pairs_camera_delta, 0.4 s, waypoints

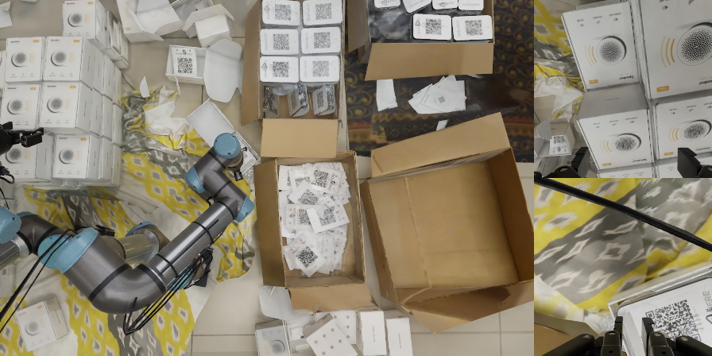R -116 -40 1403, 0 18 98, -32 -93 17, 22. L -704 -147 1109, 8 -39 92, -98 -19 0, 88. Camera 1529, 0 -10 -100

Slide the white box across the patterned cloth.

R: position x=+1 y=+36 z=+18 rotation rx=+4.6 ry=+2.3 rz=+18.4 grip=+1
